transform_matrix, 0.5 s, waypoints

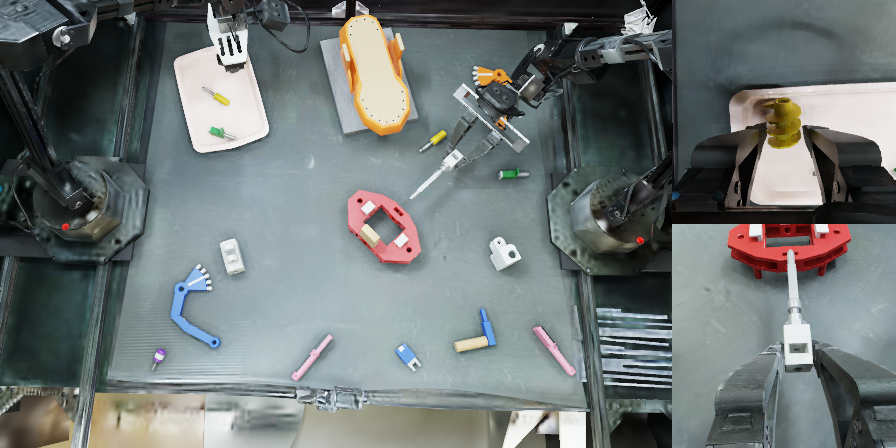R 97 -189 62, -61 62 -49, 71 70 -1, 20. L 311 234 30, 1 3 -100, -97 -26 -2, 30. Camera -284 22 937, 28 0 -96, 2 -100 1
right matrix: -0.340 0.714 -0.612 0.097 0.359 0.700 0.617 -0.189 0.869 -0.011 -0.494 0.062; gripper: 0.020
left matrix: 0.255 -0.967 0.012 0.311 -0.967 -0.255 0.026 0.234 -0.022 -0.018 -1.000 0.030; gripper: 0.030

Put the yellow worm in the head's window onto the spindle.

right matrix: -0.339 0.714 -0.613 0.097 0.360 0.700 0.617 -0.189 0.869 -0.012 -0.495 0.062; gripper: 0.000
left matrix: -0.050 -0.999 -0.007 0.278 -0.998 0.049 0.043 0.200 -0.042 0.009 -0.999 0.063; gripper: 0.000
